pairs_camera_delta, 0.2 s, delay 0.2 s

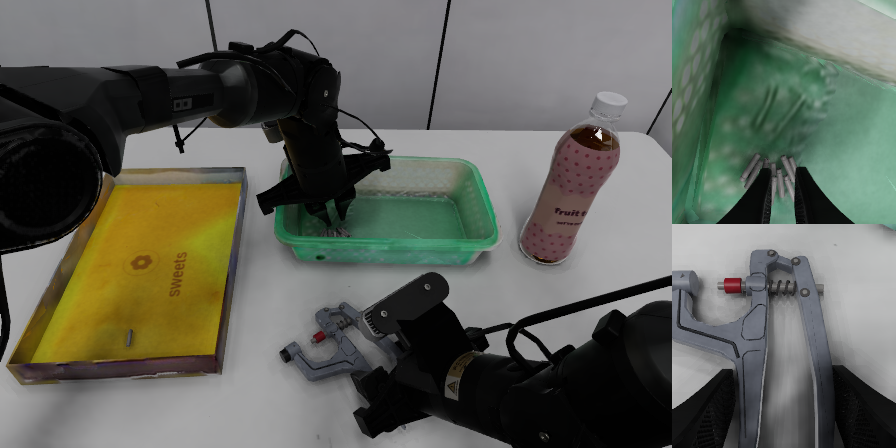R 50 147 471, -42 15 90, 80 -40 44, 53. L -4 -16 604, 15 52 84, 94 -35 5, 12. Camera 445, 1 -73 -68

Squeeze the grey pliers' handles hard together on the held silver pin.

R: position x=+1 y=+0 z=+0 grip=+14 | L: position x=-1 y=-16 z=-13 rotation rx=+0.6 ry=+0.5 rz=-0.7 grip=-1
